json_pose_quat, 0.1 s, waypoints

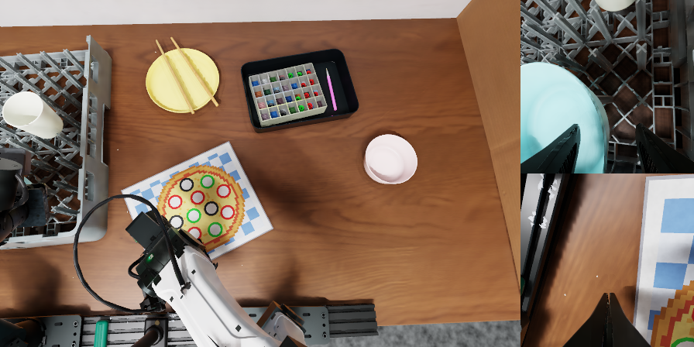R 98 -87 40, -21 6 -98, 89 42 -16, 0. L 268 219 133, 48 28 -83, 7 -96 -27, 43. Camera 135 -204 699, 27 -3 -96, -4 -100 2
{"right": {"position": [0.098, -0.087, 0.040], "rotation": [0.105, -0.538, -0.836, 0.029], "gripper": 0.000}, "left": {"position": [0.268, 0.219, 0.133], "rotation": [0.144, -0.957, -0.001, -0.253], "gripper": 0.043}}

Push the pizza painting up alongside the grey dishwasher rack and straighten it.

{"right": {"position": [0.105, -0.078, 0.015], "rotation": [0.182, -0.543, -0.811, 0.124]}, "left": {"rotation": [0.146, -0.956, -0.002, -0.255], "gripper": 0.050}}
